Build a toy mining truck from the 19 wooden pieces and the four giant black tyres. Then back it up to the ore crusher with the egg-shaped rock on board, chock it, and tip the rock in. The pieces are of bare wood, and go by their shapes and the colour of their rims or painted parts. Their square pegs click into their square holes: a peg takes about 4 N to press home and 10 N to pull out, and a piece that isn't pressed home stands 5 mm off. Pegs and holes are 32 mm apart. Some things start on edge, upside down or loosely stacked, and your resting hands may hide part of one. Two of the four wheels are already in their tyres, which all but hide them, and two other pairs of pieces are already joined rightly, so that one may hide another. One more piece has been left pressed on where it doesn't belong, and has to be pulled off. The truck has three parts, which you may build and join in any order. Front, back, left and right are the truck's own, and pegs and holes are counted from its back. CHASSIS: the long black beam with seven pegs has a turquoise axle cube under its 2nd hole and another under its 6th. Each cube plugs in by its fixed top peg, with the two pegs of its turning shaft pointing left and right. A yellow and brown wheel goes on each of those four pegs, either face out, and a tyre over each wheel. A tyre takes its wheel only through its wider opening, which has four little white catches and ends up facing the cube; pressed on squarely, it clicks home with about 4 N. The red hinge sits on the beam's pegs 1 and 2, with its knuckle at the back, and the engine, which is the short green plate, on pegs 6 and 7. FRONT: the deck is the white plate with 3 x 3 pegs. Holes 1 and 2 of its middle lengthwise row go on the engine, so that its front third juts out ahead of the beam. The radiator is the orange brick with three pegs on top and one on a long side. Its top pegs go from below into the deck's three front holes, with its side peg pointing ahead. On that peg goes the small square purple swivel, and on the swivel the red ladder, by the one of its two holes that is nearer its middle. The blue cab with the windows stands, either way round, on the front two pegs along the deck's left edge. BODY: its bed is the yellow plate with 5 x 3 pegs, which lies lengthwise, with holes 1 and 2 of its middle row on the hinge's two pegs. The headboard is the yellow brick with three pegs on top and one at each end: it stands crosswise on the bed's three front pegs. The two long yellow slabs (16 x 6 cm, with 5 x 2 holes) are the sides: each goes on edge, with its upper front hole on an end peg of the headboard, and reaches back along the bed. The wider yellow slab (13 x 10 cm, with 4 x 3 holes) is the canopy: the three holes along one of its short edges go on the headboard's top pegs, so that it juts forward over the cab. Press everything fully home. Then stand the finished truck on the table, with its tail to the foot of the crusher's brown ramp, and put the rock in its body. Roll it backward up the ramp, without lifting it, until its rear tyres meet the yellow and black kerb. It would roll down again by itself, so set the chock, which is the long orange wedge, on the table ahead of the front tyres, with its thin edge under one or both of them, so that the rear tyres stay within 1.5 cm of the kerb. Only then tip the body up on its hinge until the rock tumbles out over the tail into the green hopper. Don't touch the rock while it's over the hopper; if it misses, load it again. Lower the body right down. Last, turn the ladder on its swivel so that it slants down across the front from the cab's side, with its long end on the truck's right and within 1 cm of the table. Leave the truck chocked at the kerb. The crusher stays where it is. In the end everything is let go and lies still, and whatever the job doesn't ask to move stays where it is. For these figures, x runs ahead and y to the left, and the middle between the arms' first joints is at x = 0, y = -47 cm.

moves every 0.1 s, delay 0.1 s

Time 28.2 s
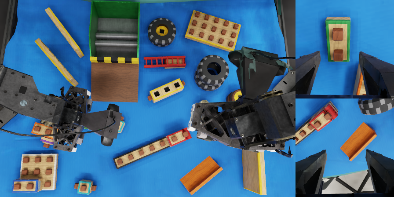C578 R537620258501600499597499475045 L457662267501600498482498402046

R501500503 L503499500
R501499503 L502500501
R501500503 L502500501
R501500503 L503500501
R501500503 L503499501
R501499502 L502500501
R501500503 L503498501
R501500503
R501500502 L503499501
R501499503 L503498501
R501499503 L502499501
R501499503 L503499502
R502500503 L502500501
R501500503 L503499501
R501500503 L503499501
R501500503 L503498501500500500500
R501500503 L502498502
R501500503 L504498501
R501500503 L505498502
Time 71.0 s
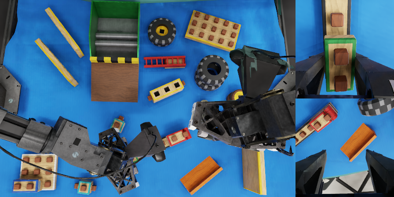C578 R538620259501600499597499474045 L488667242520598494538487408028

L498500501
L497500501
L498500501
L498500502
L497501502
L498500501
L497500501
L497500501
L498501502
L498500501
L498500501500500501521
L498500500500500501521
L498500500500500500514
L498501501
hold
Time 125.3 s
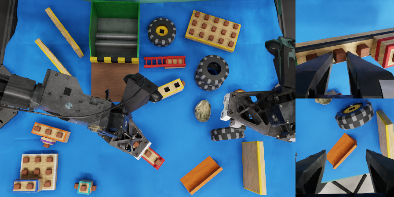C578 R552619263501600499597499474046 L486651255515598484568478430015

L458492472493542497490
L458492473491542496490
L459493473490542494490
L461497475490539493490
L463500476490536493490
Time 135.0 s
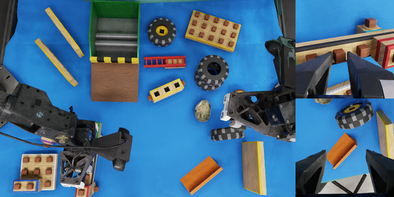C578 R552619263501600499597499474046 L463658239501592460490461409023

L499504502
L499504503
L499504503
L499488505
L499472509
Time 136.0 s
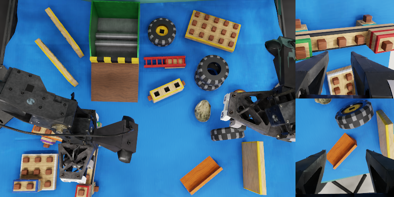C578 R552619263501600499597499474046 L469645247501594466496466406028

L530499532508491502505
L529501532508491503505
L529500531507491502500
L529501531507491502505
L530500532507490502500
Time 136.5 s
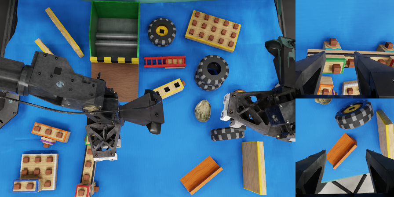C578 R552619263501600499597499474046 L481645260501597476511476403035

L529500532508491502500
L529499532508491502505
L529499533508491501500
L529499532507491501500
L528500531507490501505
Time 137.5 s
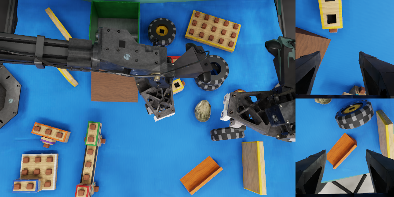C578 R552619263501600499597499474046 L505648284501600496538496408046

L511510512503496499500
L507508508
L504508506
L502508504
L500507504
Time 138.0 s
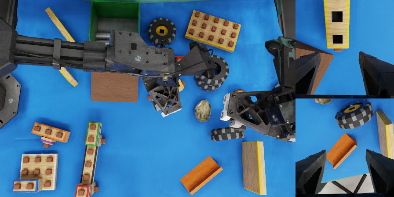C578 R552619263501600499597499474046 L509653286502600498541498409046

L498507503
L498508503
L497509503
L496507502
L497504503
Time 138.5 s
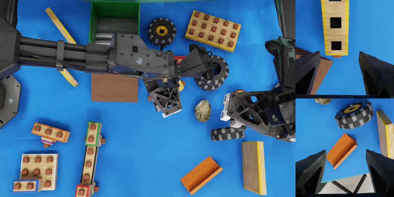C578 R552619263501600499597499474046 L509656286502600498541498409046

L496503503
L497502504
L496501504
L497500503
L497501504
L497501504
L497500503
L497500504
L497500504
L497501504
L497502504
L497500503
L496501504
L497501502
L498499502
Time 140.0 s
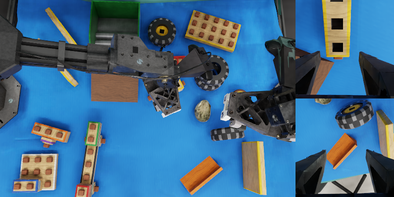C578 R552619263501600499597499474046 L508657287501600499541498409046

L498499502
L498499502
L499499502
L498499502
L499499502
L498499502
L498499502
L498499502
L498499502
L498499501
L498499502
L499499502
L499499502
L498499501
L498499501
L498498500
L498499501
L498498502
L499497502
L500497502
L500497501
L501496502
L501496501
L500497501
L501496501
L501497500
L501496501
L502496501
L501497501
L501496501
L501497502
L501497501
L501496502
L501496501
L501497501
L501496502
L502496501
L501498501
L501498500
L501497501
L501496500
L501497501
L501496501
L501496500
L502503500
L502509502500500498500
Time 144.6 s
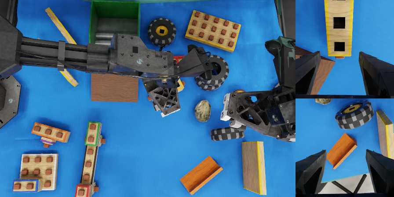C578 R552619263501600499597499474046 L508657287501600499541499409046

L501512502
L500514501
L498514500
L498515500
L497513500
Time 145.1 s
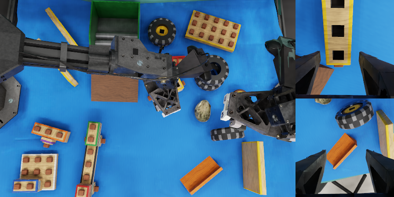C578 R552619263501600499597499474046 L509661287504600499542498409046

L498512500
L498510500
L497507500
L497505500
L496506501
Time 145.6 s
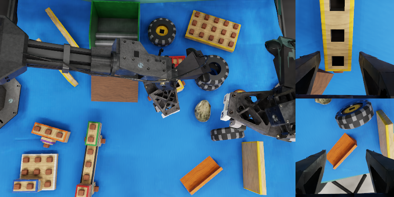C578 R552619263501600499597499474046 L509663287504600499542498409046

L497505501
L497505501500500501471
L497505501500500501471
L497504501500500501483
L498504500500500501487
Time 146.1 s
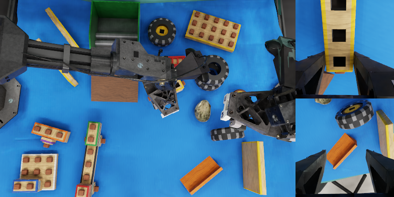C578 R552619263501600499597499474046 L509664288504600499542498409031

L497504499500500501487
L498503501500500501487
L497504501
L497504500
L497503499
L497504500
L498503501
L498503499
L497504499
L497505501
L497504501
L497504500
L497504499
L497505501
L497504501
L497504500
R497498503498490512500 L498485499
R493495507496481523500 L499466500
R491495510498477530500 L503455497501505485490
R490495511500476531500 L509449497502508467490
R490496511504476531500 L510448495504511457490
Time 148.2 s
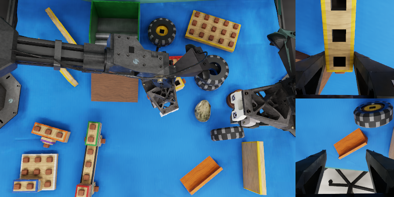C578 R549616266465593492593536505046 L510652288524597500536491407031

R489495510507477532500 L508455495505512457490
R490497510510479531500 L508456493506512457490
R489496510513479530500 L507456490507511457490
R488496512517481530500 L506456490508510457490
R488496512519483530500 L506455489509510457490
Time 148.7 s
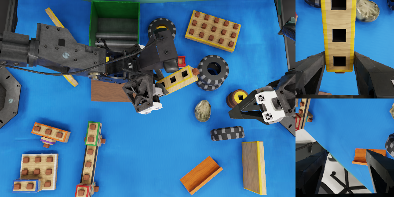C578 R545613270431571489563567540046 L513636287574568500515484402031

R489496512522484529500 L506454490510508457490
R489495512525485528500 L504456490511507458490
R488495513527488526500 L504455490511505458490
R488494513527490526500 L503455490511504458490
R489495512530492524500 L501473492508503473490
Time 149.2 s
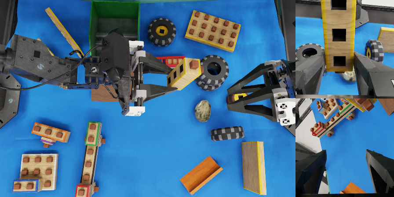C578 R541610275408539493520561577046 L516615285600508499499497400031

R489494513531494523500 L500492493504502488490
R489495512533496521500 L500505496
R489498512534497520500 L500508495
R488498511531500518500 L500508496
R487499511530502516500 L500509496
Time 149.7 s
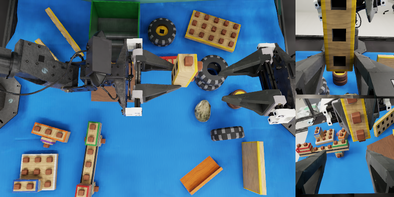C578 R537606281400508498500515599046 L516612284600497498498499400031

R478500508518502509500 L500508496
R470502506506501503500 L500508496
R477503504 L500508496
R487499502 L500507496
R495498501 L500509495
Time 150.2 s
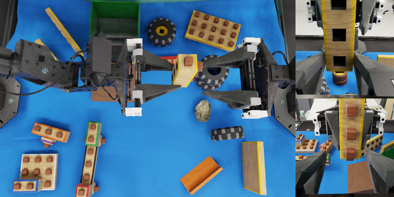C578 R529607282400502500500499600046 L516613284600498498498500400031

R496496501 L500504497
R497498501 L500503497
R497496502 L500503498
R497496501 L500502498
R497497501 L500502497
R497497501
R497497501 L499504499
R497498501 L499501499
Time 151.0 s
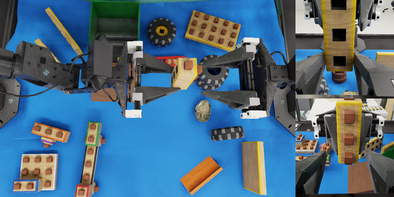C578 R529607282400502500500499600046 L516614283600498497497500400031

R497496501
R497497501
R497498501
R497497501
R497497501
R497498501
R497497502
R497497501
R497498502
R497497501
R497498500
R498498502
R497496501
R497498501
R497497501
R497498501
R497497501
R497497501
R497497501
R497497501
R497499501
R497498501
R497497502
R497496502
R497498502
R497497501
R497497501499501502500
R496496502
R497498501
R497497500
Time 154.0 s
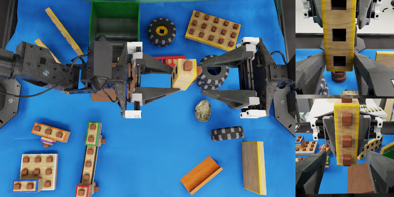C578 R529607283400501501501499600046 L516614283600498497497500400031

R497498501
R497499500
R497498501
R497497500
R497498500
R497497500
R497497500
R498498500
R497498500
R497498500
R497497500
R497498500
R498498500
R497499500
R497498500
R497498500
R498497501
R498497500
R498498500
R497499500
R497497500
R497497500
R498497500
R498498500
R498498500
R498498500
R497497500
R498497500
R498498500
R497497500
R497499500
R497498500
R497497500
R498498500
R491495500498500502500
R485493500498500503500
R481493500499500503500
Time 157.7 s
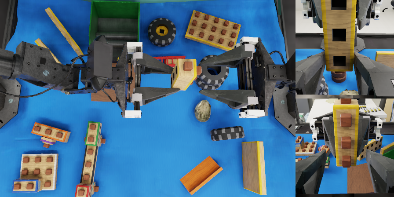C578 R527606283400500501501500600046 L516614283600498497497500400031

R482494500
R485497500
R489496501
R491497501
R490496500
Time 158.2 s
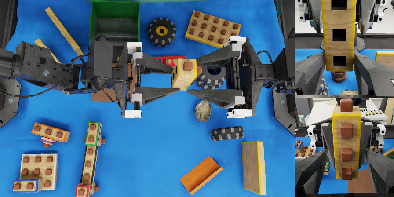C578 R522606283400499501501500600046 L516614283600498497497500400031

R489496500
R489495500
R490495500
R493496501
R496496501
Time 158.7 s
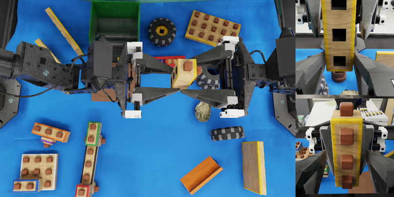C578 R518606283400499501501500600046 L516614283600498497497500400031

R497496501499500502472
R498495500498500502472
R498496501499501502484
R498496500499500501488
R497496500499500502488
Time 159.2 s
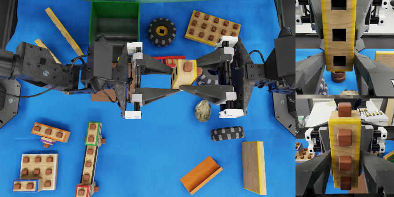C578 R518606283400499501501500600031 L516614283600498497497501400031

R497497502499501501488
R497496501
R498497501
R498497500
R498496501
R498496501
R498496501
R498497501
R498497501
R497497501
R498496500
R498496500
R498496501
R497497500
R498498501
R497497501
R497497501
R498497500
R498496500
R498497501
R497495501
R498497501
R498496501 L501501500500500500514
R498496500 L500502500500500501514
R498497501 L501501500500500500510
R497496500
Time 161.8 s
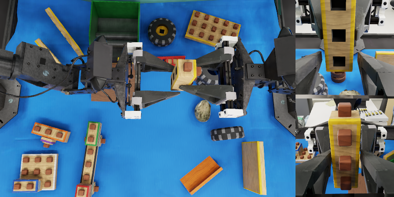C578 R518606283400499501501500600031 L516614283600498497497501400043

R498497500
R498496501
R498496500
R498497500 L480500501
R497496501 L461501499
R512500503498501500490 L451505494506501506500
R526502506497502499490 L451512488511502512500
R535515521488507490490 L458523473520508521500
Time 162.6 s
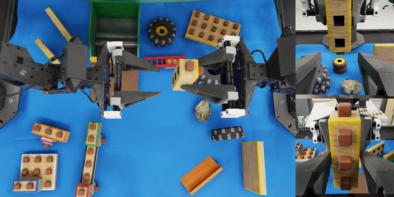C578 R522605283400499501501501600031 L502614282600503496496507400043

R536528535480513482490 L463531467526511527500
R536538544476519477490 L467534463528516530500
R535540544475521477490 L467534463526519530500
R535541542473523478490 L468533465525522529500
R534539542473524478490 L471529465524524527500
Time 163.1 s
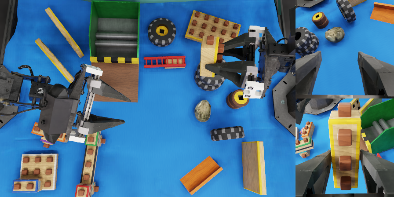C578 R537619300408533521532530590031 L486627267586548483462539416043

R533537539473526479490 L473526465521528526500
R530533538474527480490 L473524465517529526500
R527527537477527480490 L473524466513530527500
R526525536478527480490 L473525466513531527500
R525525534478527479490 L474524468510533528500
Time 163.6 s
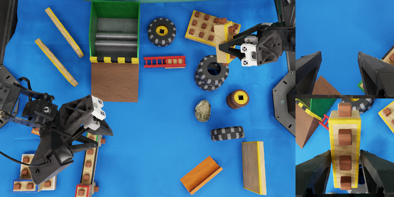C578 R552634316437570532574544550031 L474637253549582470416535459043

R524525533477527480490 L474523469508534527500
R522522532477527481490 L476523471505534528505
R522523531477529481490 L476523472502533529505
R522522529477529481490 L483529480501522519500
R522522529478528481490 L491533488499510509500
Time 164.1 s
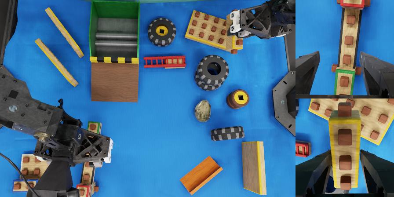C578 R563646329476595520597525498031 L464647242499594466400502508048

R519522526481525483490 L496522494499503503500
R515523522483522486490 L495514498
R509524514490513492490 L495507499
R503526508496506497490 L494506499
R499516504 L493506499500501503500
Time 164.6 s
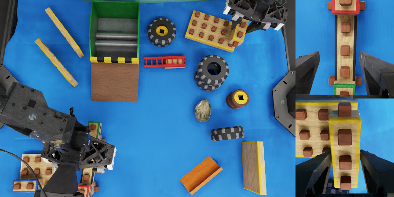C578 R570657337497600502595503469031 L465652241498594466401502510048

R499508501 L494506500500500503500
R501504499 L494505499500501503500
R501503498 L494505500500500503500
R501502498 L493505499500500504500
R501502499 L493505500500500504500
R501502498 L493506500500500504500
R501503498 L494505499500500503500
R501503498 L494505499500500503500
R501502498 L494505499500500503500
R501503498 L493506500500500504500
R501502498 L495505500500500503500
R501502498 L494505499500500503500
R501502498 L494506500500500503500
R501502498 L494505500500500503500
R502503498 L495505500500500503500
R501502498 L493505500500500504500
R500503497 L493506500500500504500
R499504496498500500490 L493505500500500503500
R500503496 L494505499500500503500
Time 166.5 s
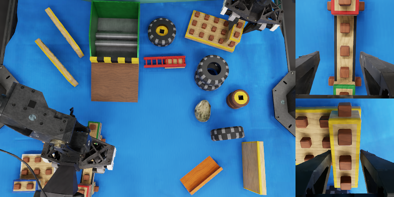C578 R569658338497600502595504468031 L465652241498594466401502511048

R501504497 L494505500500500503500
R499501499 L494505500500500503500
R501502498 L493505500500500503500
L494505499500500503500
R500502498 L493505500500500503500
R500502498 L494505499500500503500
R501501498 L494504500500500503500
L494504499500500503500
R500501498 L494505499500500503500
R500501498 L494505500500500504500
R501501498 L494504500500500503500
L495504499500500503500
L495504500500500503500
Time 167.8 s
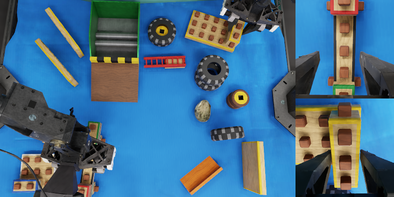C578 R569659337497600501595503468031 L465652241498594466401502511048

L496504500
L494505499500500503500
L495504500500500503500
L495504500
L495504500
L495505500500500503500
L494505499500500503500
R501502499499500499490 L494504499500500503500
R502503498 L494504500
R503506498498500498490 L495504500500500503500
R503508497497500497490 L495505500500500503500
R503509497497500497490 L494505500500500503500
R503510498497501497490 L495504500500500503500
R501506499 L494504499500500503500
R501504499 L494505500500500503500
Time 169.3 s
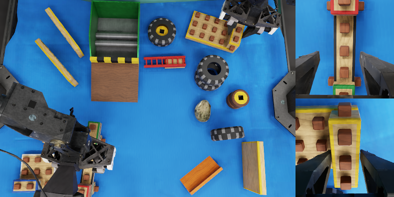C578 R570662336500600498595499468031 L465652241498594466401502511048

R502504499 L494505499500500503500
R501503500 L495504500
R501508500500500499490 L494505500500500503500
R501514499500500499490 L494505500500500503500
R500518500501500500490 L495505500500500503500
R500521499502500500490 L495505500500500503500
R500500500500500500490 L494504499500500503500
R500500500500500500490 L494504500500500503500
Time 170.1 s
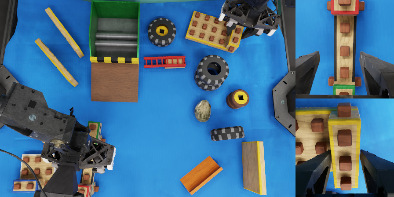C578 R570664336499600499595500468031 L465652241498594466401502511048

R500498501 L493505500500500503500
R500497502 L495504499500500503500
R500497501 L495504500500500503500
R500497501 L494504500500500504500
R500497503501501500517 L494504500500500503500
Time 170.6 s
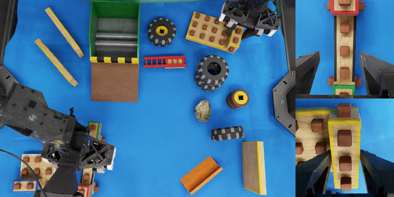C578 R570664336499600499595500468031 L465652241498594466401501511048

R500497502501500500517 L495504499
R499498502501500500512 L495505500500500503500
R498497502 L495504500
R499498502 L495505499500500503500
R499498501 L494505499500500503500
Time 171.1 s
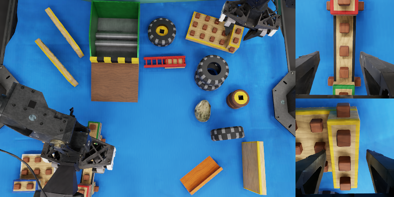C578 R570664336500600499595500468047 L465652241498594466401502511048

R499497501 L495504500
R498481501 L494504500500500503500
R498464501 L494505500500500503500
R495460489501490501500 L494504499500500503500
R492465476501480501500 L495504500500500503500
R488475461501468501500 L495504499500500503500
R488483452501463501500 L494504500500500503500
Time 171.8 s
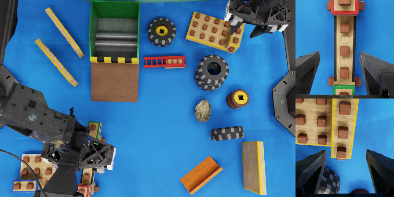C578 R569651328500600499599500489047 L465652241498594466401502511048

R491489446501460500500 L495504499500500503500
R491490445501460500500 L494504499500500503500
R492490445500460500500 L495504499500500503500
R492490446500460500500 L494504500500500503500
R492491446501460499500 L494504500500500503500
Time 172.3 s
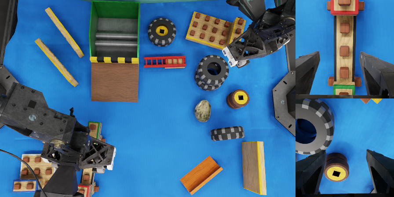C578 R564646304499600500586501551047 L465652241498594466401502511048

R493491445501460499500 L494504499500500503500
R492492445501459499500 L495504500
R492491446501459500500 L495504499500500503500
R490489446500460500500 L495504499500500503500
R487487446500460501500 L495504500
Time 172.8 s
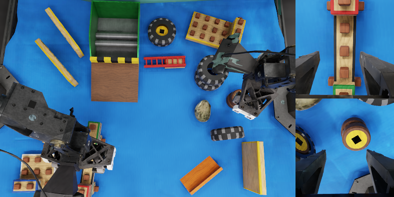C578 R561643279500600500538500593047 L465652241498594466401502511048

R487490447500460500500 L494504500500500503500
R487492448500460500500 L495504499499500503500
R490506464500475500500 L493505499500500503500
R493520480500488501500 L495504500500500503500
R494516492 L494504499500500503500
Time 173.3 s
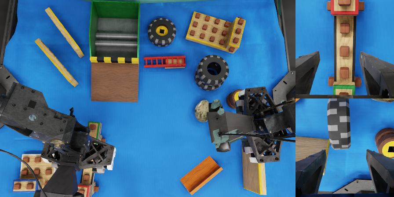C578 R558643261500600500490500600047 L465652241498594466401502511048

R498509498 L494504499500500503500
R499503498 L495504501
R499502498 L495504499
R500502499 L495504500
R500502499 L494505500500500503500
L494505500500500503500
L494504500500500503500
L495504500500500503500
L495504499
L494504500500500503500
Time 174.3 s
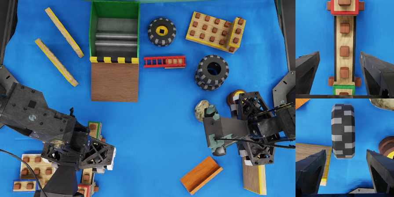C578 R557645260499600500490500599047 L465652241498594466401502511048

L495504500500500503500
L495504500500500503500
L494505500500500504500
L495503499
L495504500
L495503499
L495505500
L495505500
R500501499 L495504500
R500502499 L495504500
L495504500
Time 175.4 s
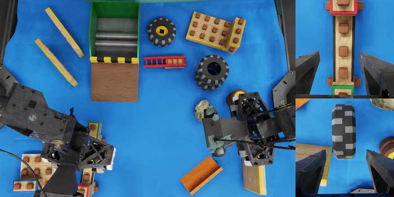C578 R557646260499600500490500599047 L464652241497594466401501511048

L496504500
L495505500
L496504500
L495504500
L496504500
L496504500
L496504499
L496504499
R499499499 L495504499
L495504500
L496504500
L496504500
L496504500
L496504500
L495504499
R498505500 L495504499
R498511500500499499500 L496503500
R498512500 L496504500
R500512501 L496504500
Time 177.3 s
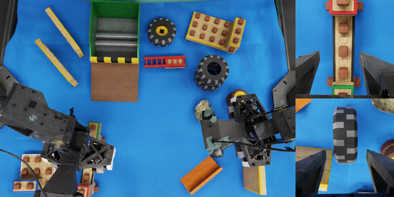C578 R556649260499600500489500599047 L464652241497594466401501511048

R500510501 L496504499
R501509501 L496503499
R501509501 L496504500
R501509501 L496504500
R500506501 L496503500
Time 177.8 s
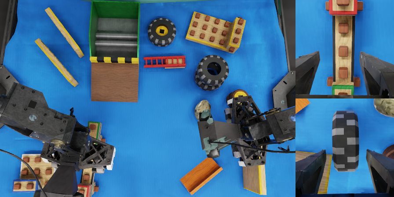C578 R556653260500600500489500599047 L464652241497594466401501511048

R502504501 L496504500
R502502501 L495504500
R503501501 L495504499
R502501501500500499471 L495504499
R501500500500500500471 L496503500
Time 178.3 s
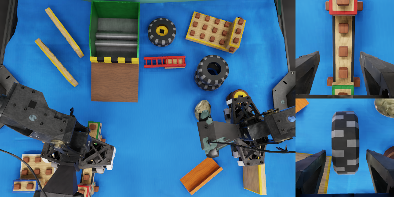C578 R557653260500600500489500599035 L464652241497594466401501511048

R501500500500500500483 L496503500
R501500501500500500488 L496504500
R502500500500499500487 L496503500
R501500501500499500487 L496503499
L496504499
L496504499
L496503499
L496503499
L495504499
L495504500
L495504500
